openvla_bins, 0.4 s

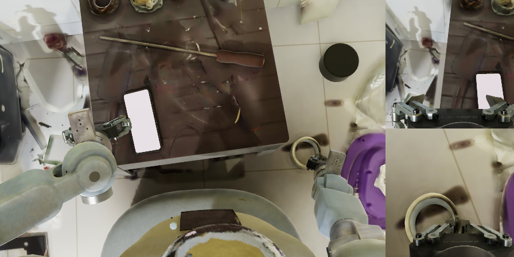R 389 84 1654, 11 -27 96, 97 25 -4, 10. L -215 -17 1228, -10 -30 95, 98 -22 4, 103. Camera 1674, 0 -15 -99

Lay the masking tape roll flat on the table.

128 128 122 128 128 128 0 128 128 128 128 128 128 255
